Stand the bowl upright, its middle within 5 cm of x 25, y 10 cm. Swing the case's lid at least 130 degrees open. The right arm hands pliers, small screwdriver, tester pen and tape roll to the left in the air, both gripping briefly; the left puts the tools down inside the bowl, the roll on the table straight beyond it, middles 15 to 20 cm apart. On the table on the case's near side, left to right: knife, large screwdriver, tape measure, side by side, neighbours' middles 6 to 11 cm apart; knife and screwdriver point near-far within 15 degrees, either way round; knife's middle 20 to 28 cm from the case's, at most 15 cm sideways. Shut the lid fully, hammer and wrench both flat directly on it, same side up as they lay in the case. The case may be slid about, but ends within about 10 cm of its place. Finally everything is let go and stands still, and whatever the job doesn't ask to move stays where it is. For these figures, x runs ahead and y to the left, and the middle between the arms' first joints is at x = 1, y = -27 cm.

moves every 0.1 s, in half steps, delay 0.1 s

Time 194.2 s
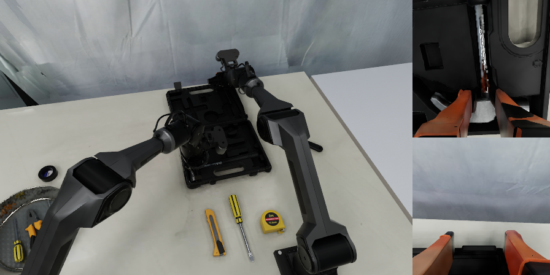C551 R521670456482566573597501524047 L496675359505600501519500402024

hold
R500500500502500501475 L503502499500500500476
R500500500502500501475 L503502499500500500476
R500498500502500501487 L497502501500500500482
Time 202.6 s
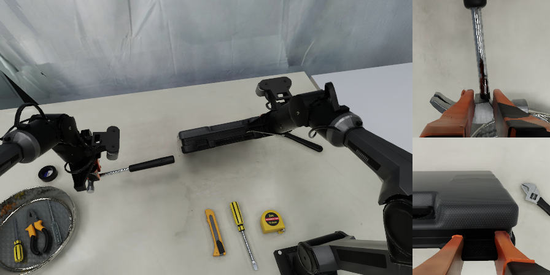C551 R544639364487587548597501524027 L433652338505600501518500402019

R516604443467498490500
R515594454473498491500
R512600459477498493500
R512584463480498492500
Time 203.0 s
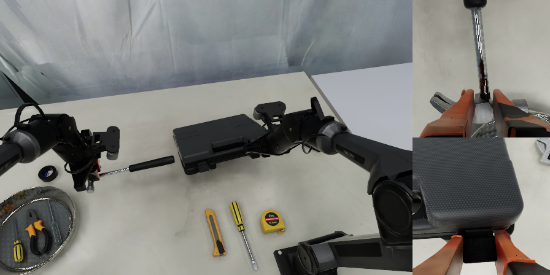C551 R546654358490593536597502523028 L433652338505600501518500402019

R511578465480498492500
R511572470481498493500
R510562471483498494500
R509558473483498494500
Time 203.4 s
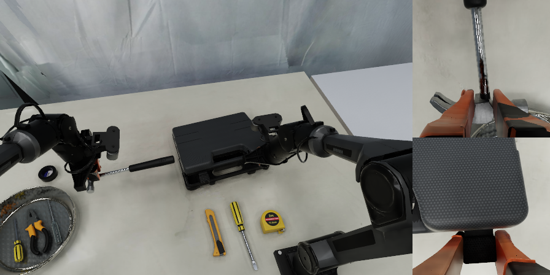C551 R546663356491594532597501524028 L433652338505600501518500402019

R509554473483498494500
R509552473483498494500
R509548473485498494500
R509546473485500494500
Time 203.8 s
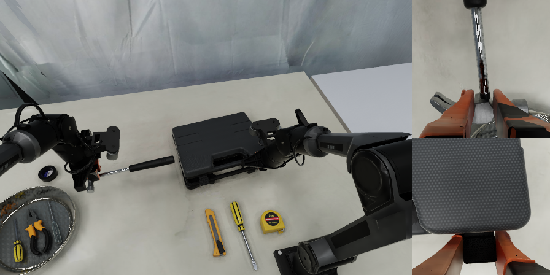C551 R546668356492595530597501524028 L433652338505600501518500402019

R509542473485500494500
R509538473485500494500
R508536475487500495500
R508538475487500495500
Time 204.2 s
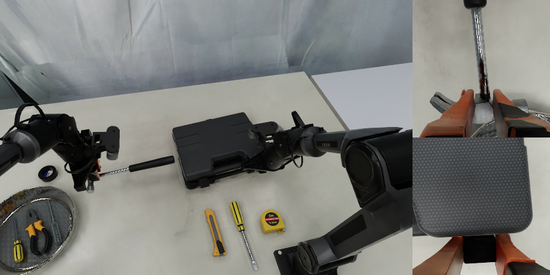C551 R546671356492595529597500524028 L433652338505600501518500402019

R508534475487500495500
R508528475488500496500
R508524475488502496500
R508524475488502496500
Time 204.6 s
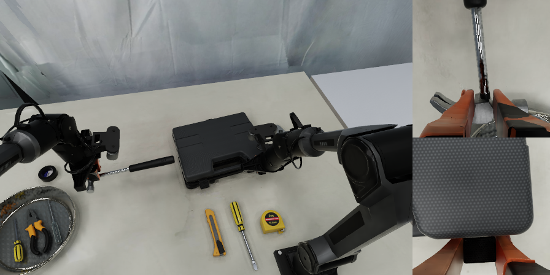C551 R546673356492595529597500525028 L433652338505600501518500402019

R508522475487502498500
R508522475486500497500
R507520477488500496500
R508516480490500497500
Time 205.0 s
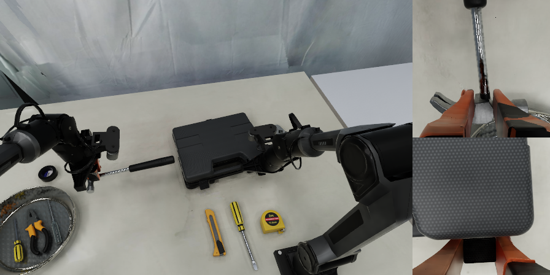C551 R546674355492596528597500525028 L433652338505600501518500402019

R507510481492502498500
R505506487494500499500
R505504491
R503502495
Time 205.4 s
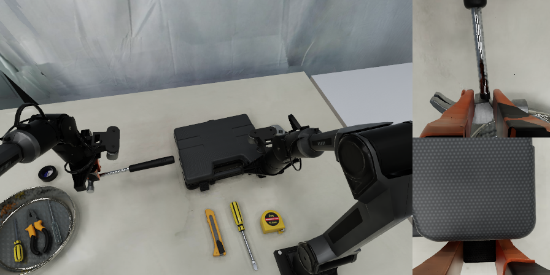C551 R547675354493596526597500524028 L433652338505600501518500402019

hold
hold
hold
hold
R493498501
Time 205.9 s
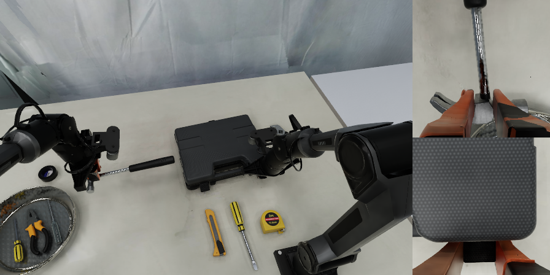C551 R547675353493597525597501524027 L433652338505600501518500402019

R484498501
R484498501
R480498503
R477498506
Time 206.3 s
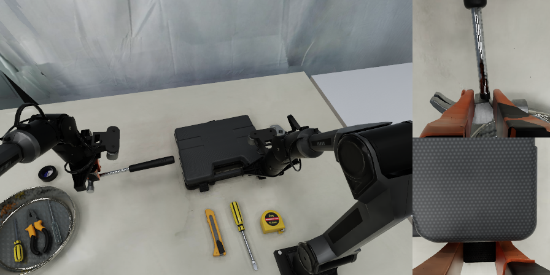C551 R547675353494597524597501524027 L433652338505600501518500402019

R472498506
R471496508
R470496510
R475496510
